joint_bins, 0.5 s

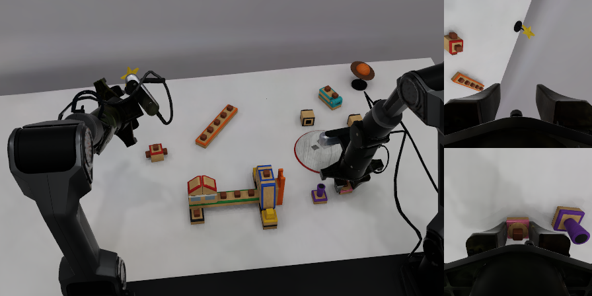R joints 12 118 -45 2 12 6, 308 -228 19, 17 2 -99, -10 100 0, 30. L joints -4 88 -38 32 -17 37, 404 259 237, 84 -19 -51, 54 37 76, 43. Camera -489 151 1047, 68 -7 -73, -11 -99 0

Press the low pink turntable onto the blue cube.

136 100 121 122 162 142 0 128 128 128 128 128 128 113
